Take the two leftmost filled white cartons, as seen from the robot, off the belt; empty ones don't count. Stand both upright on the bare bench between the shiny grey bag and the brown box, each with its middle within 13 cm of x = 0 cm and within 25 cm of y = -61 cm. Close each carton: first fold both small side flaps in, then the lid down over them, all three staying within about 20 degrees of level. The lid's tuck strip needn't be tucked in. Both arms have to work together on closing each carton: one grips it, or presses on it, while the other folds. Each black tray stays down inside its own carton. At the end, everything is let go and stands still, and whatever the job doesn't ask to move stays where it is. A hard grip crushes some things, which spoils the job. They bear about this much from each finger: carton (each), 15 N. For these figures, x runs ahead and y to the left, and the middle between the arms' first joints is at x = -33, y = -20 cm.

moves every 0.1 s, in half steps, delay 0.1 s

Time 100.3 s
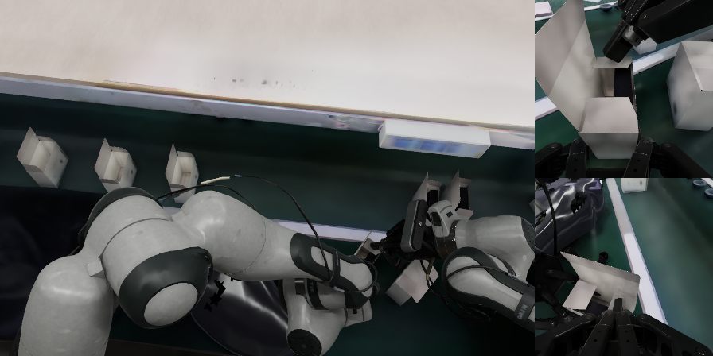C562 R572757341437575520532501595000e648655230 L565777330547567558578500438050e462643297

R502470498501512490500
R503442494499516488500
R503420488496522484500
R498410484494526485500
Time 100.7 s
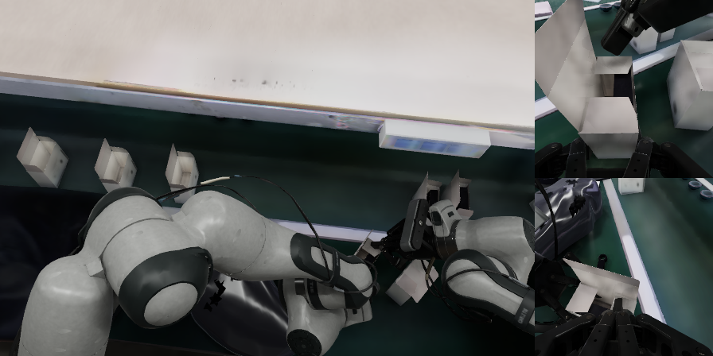C562 R572753342439575523535500593000e647652227 L565777330547567558578500438050e462643297

R494412479492528483500e433416439
R491446477491520487500
R492478479491512491500
R492500485493508495500
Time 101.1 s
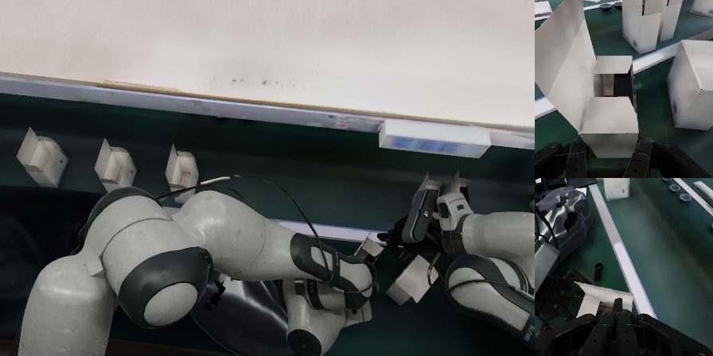C562 R572740341445579529545498589000e641645219 L565777330546567558578500438050e462643297

R491504489494504497500
R491502493496504496500
R491502493496504496500
R491502495
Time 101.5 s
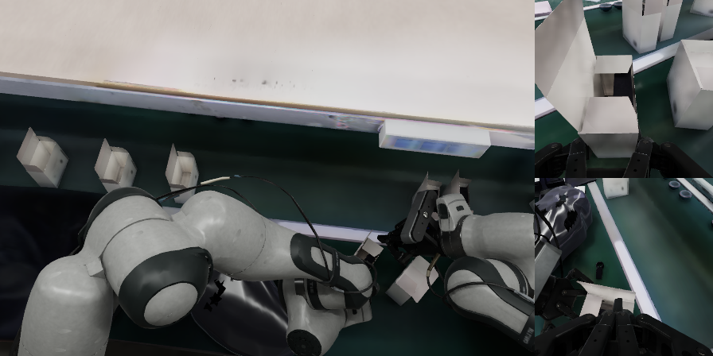C562 R572740340447580528546499589000e640643218 L565777330546567558578500438050e462643297

R496502496
hold
hold
R500498504
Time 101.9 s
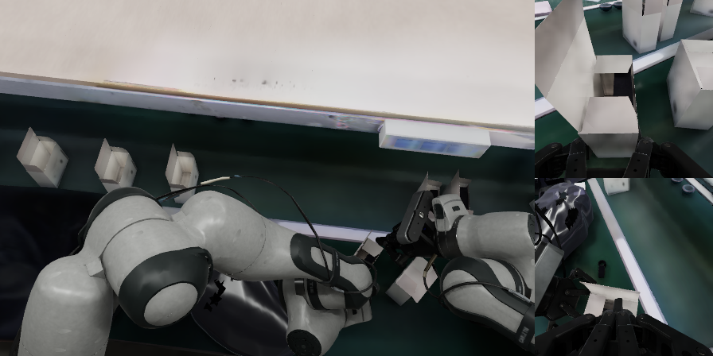C562 R571740339448581527547501588000e638641218 L565777330546567558578500438050e462643297

R498496504
R498496502
hold
hold
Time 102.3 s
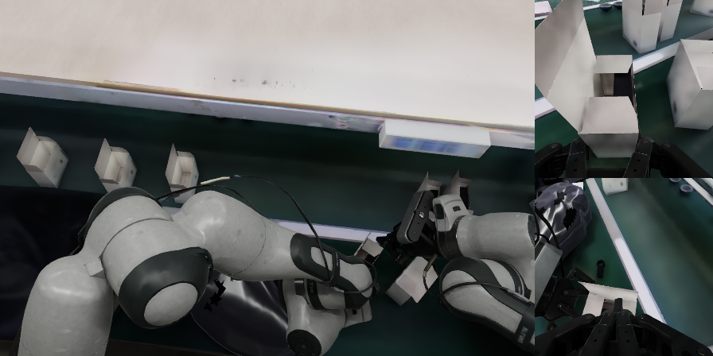C562 R572740339449581528548500588000e637640218 L565777330546567558578500438050e462643297

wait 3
R481484512500502500500
R462470522500506498500
R440476537498506498500
R427492548
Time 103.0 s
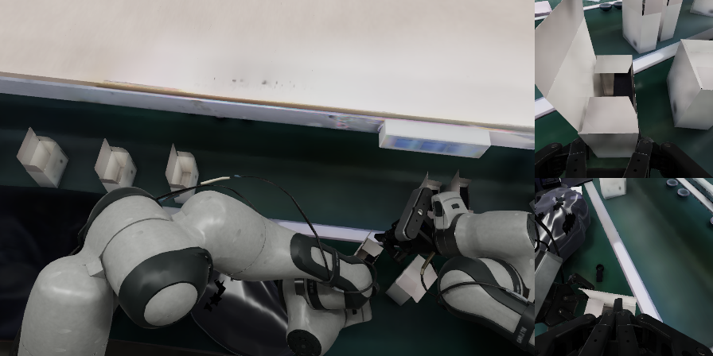C562 R569737341449581529549499587000e637640220 L565777330546567558578500438050e462643297

R435508545
R458540539497502494500
R485568532497502494500
R523570508497502494500
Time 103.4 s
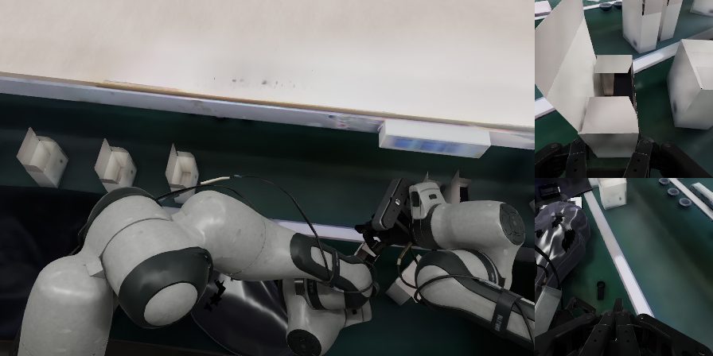C562 R558737345448580530550500587000e635637228 L565777330546567558578500438050e462643297

R551556484
R566546475
R567544466
R556552464
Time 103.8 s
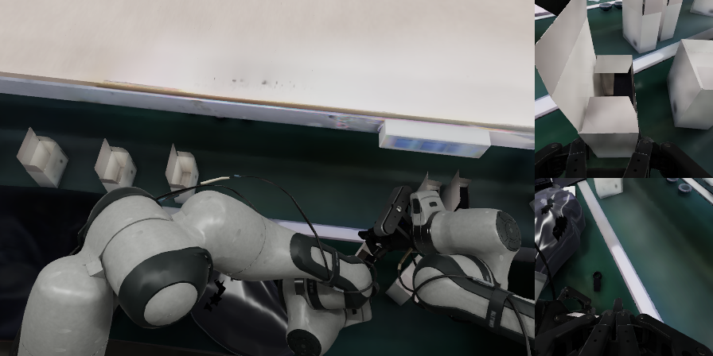C562 R564745343450581529552501585000e634636231 L565777330546567558578500438050e462643297

R543558467
R526558477504494500500
R515558486504494500500
R506540495504494500500
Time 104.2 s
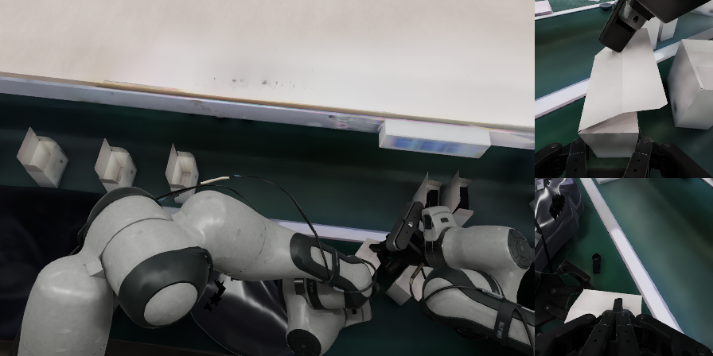C562 R571753338451582529553501585000e636637228 L565777330546567558578500438050e462643297

R500526502502494498500
R502496502502494498500
R508476497504494498500e508512465
R522446481504496498500
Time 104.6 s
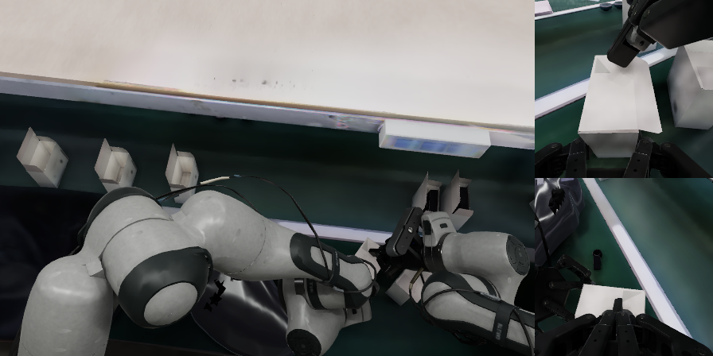C562 R571756337450581529552502585000e636638230 L565777330546567558578500438050e462643297

R532424462
R542418445
R545420433
R529444449
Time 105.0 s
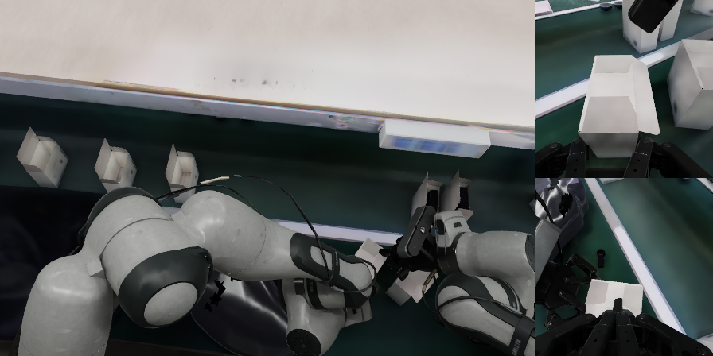C562 R576746333452582530552499586000e635638215 L565777330546567558578500438050e462643297

R512466466
R498484482500492502500
R493496491500492500500
R495500494500492498500
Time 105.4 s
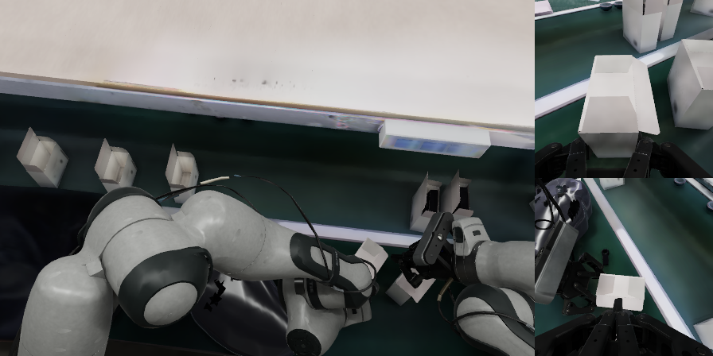C562 R579740329451581531553500585000e633642202 L565777330546567558578500438050e462643297

R497502494498492498500
R498500496498494498500
hold
R502498504
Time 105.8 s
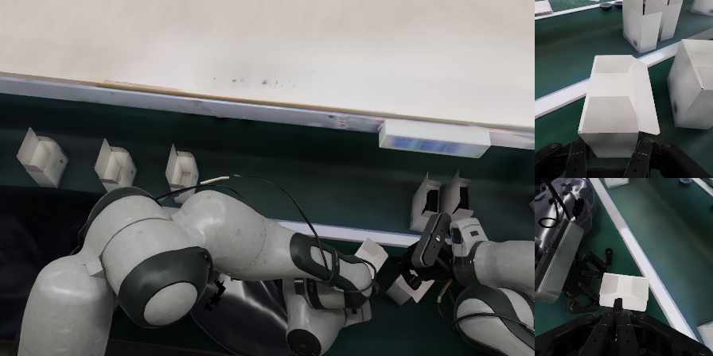C562 R578740327450582529551500586000e634643201 L565777330546567558578500438050e462643297

R505498506
R505500506
R502500504
hold
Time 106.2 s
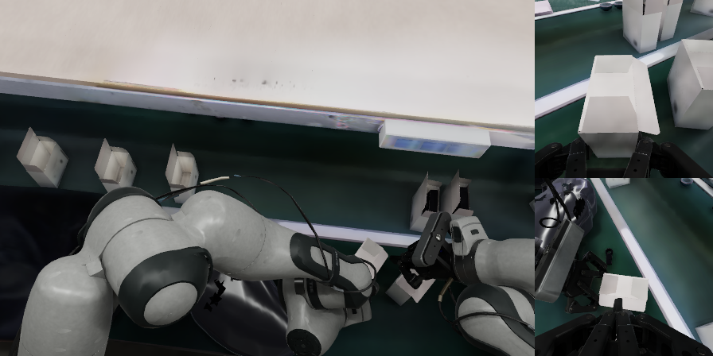C562 R578740328450582529550500586000e634643201 L565777330546567558578500438050e462643297

hold
hold
hold
R504498498500500502514 L502498502500500500525
R506490495500500502512 L500498502500500500525
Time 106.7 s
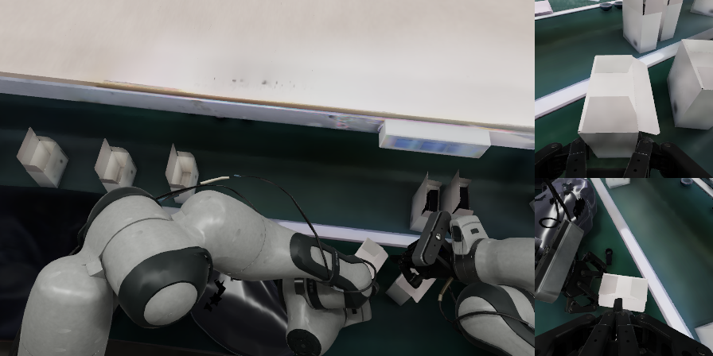C562 R578740328450582529550500587001e634643201 L565777330546567558578500438052e461643297

R509480495500502502532 L491482487500500500529
R513468492500502502523 L479466472500500500520
R515460490502502502540 L467444457500500500519
R515458488502502502540 L460430452500500500510
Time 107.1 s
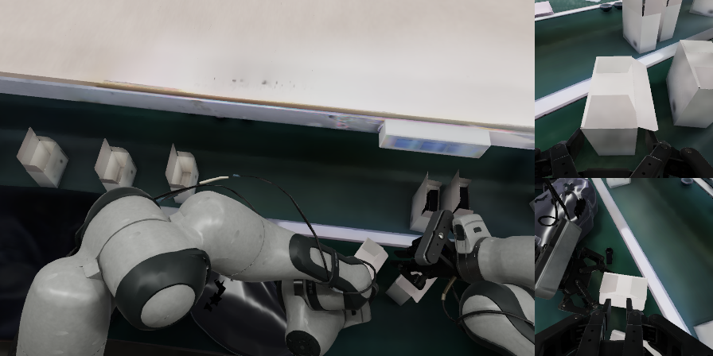C562 R579739328450582528550500587023e634644201 L564776329546567558578500438079e461642297

R511460487500502502533 L459426454500500500507
R507466489500502504524 L464436462
R503470490500502504537e496520468 L468444469
R501474492500502504527 L475452477
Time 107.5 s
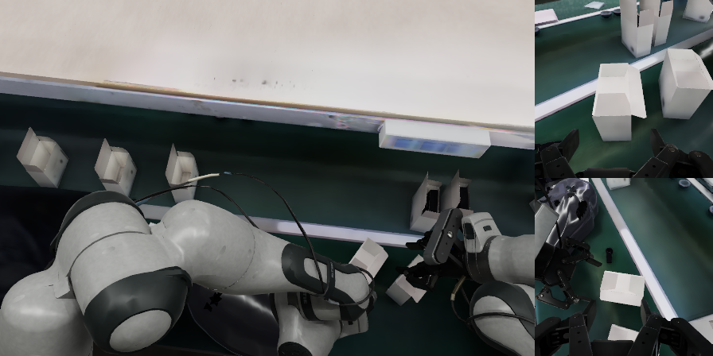C562 R582734327451582528549499587065e634647196 L560767322546567558577501437089e457632289

R501478492500504504519 L480460480
R501480492500504502509 L484466484
R501482492 L488470485
R501484492 L490474485
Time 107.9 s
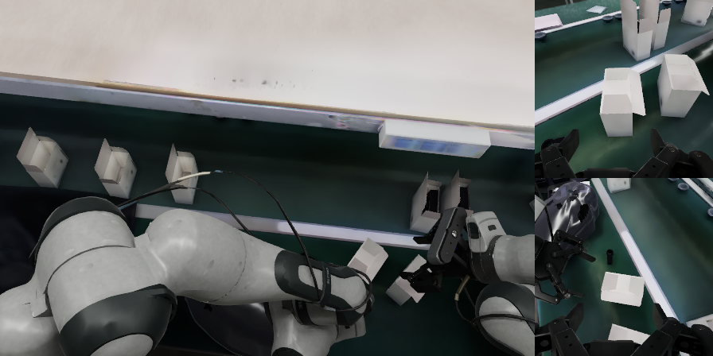C562 R582732326450582529549499587089e634649194 L557761320546567559578502437089e454628284

R501486492 L494476485
R501486492e498512482 L494476487
R501486492e498514482 L496476486
R501488494 L497482488
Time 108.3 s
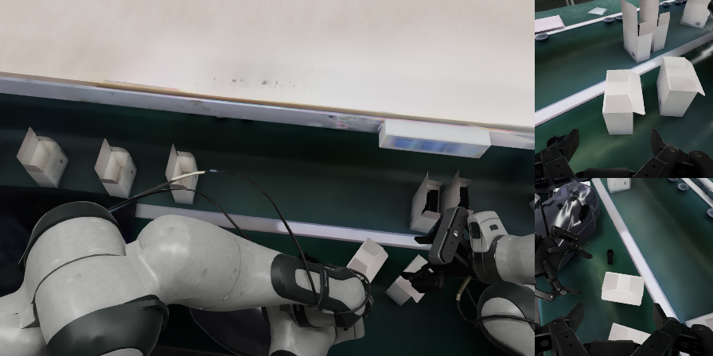C562 R582731326450582529549499587089e634649193 L555758319546567559578502437089e452625281

R502490496 L499486490
R502492496 L501492492
R501494494 L503494494
R501494494 L503494494
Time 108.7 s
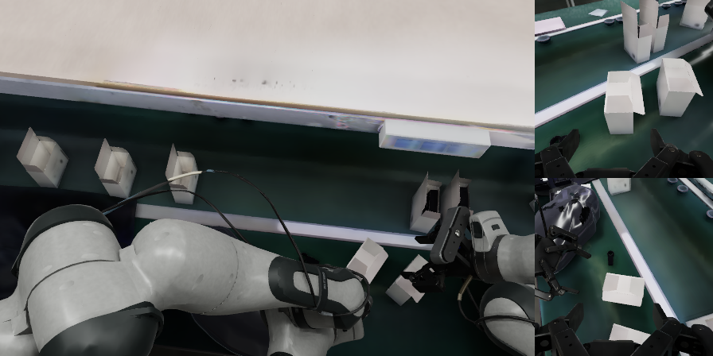C562 R582730326450581529549500587089e634650192 L555757318546566559578502437089e451624279

R502496496 L503494494
R500498496 L504494496
R498500496 L504496498
R496502496
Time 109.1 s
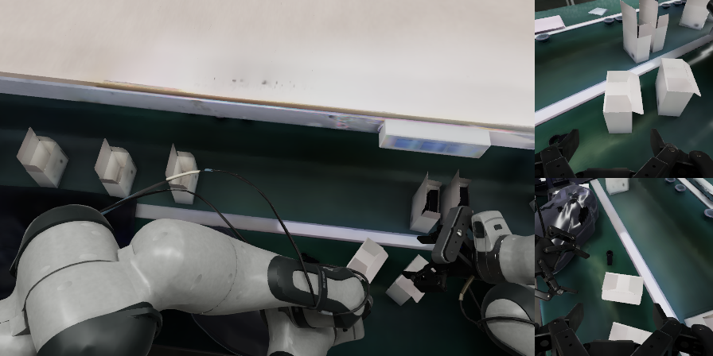C562 R583729326450582529550500586089e634650191 L555757318546567558578501437089e451624279

R496502496
R496502498
hold
hold
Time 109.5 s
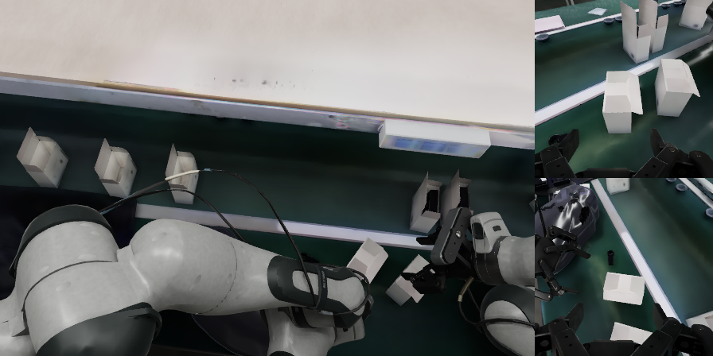C562 R582729325450582529550500586089e634651191 L555756318546567558578501437089e451624279

hold
hold
hold
hold
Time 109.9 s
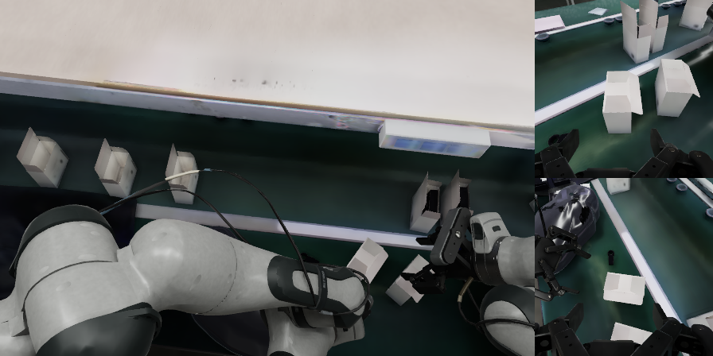C562 R582729325450582529550500586089e634651191 L555756318546567558578500437089e451624279

hold
hold
hold
hold
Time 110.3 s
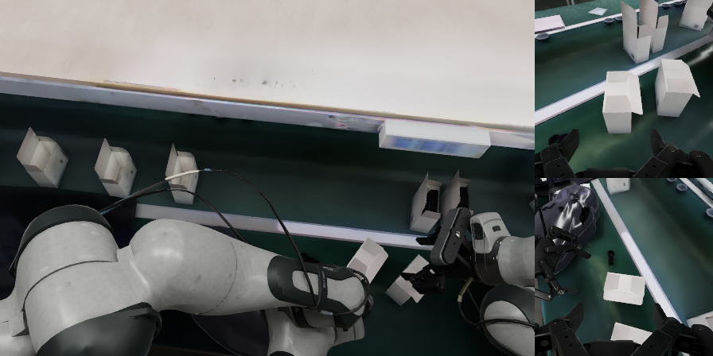C562 R582729325450582529550500586089e634651191 L555756318546567558578500437089e451624279

hold
hold
hold
hold
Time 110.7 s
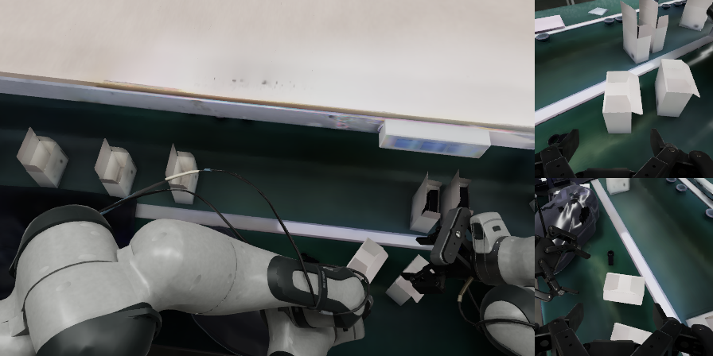C562 R582729325450582529550500586089e634651191 L555756318546567558578500437089e451624279

done
